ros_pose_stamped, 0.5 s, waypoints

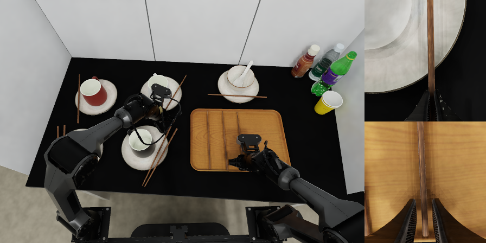R 202 -243 21, 27 -1 -96, -1 -100 0, 16. L 390 71 34, 30 -15 -94, -44 -90 0, 5. Camera -25 -16 832, 44 0 -90, 0 -100 0
right_pose: {position: {x: 0.2020, y: -0.2432, z: 0.0211}, orientation: {x: 0.991, y: -0.006, z: 0.134, w: 0.002}}
right_gripper: {position: 0.0161}
left_pose: {position: {x: 0.3898, y: 0.0709, z: 0.0336}, orientation: {x: 0.959, y: -0.225, z: 0.167, w: 0.037}}
left_gripper: {position: 0.0051}

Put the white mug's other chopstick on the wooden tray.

right_pose: {position: {x: 0.2384, y: -0.2537, z: 0.0513}, orientation: {x: 0.982, y: -0.115, z: 0.148, w: 0.004}}
right_gripper: {position: 0.0164}
left_pose: {position: {x: 0.3729, y: 0.0494, z: 0.0622}, orientation: {x: 0.965, y: -0.201, z: 0.163, w: 0.043}}
left_gripper: {position: 0.0000}
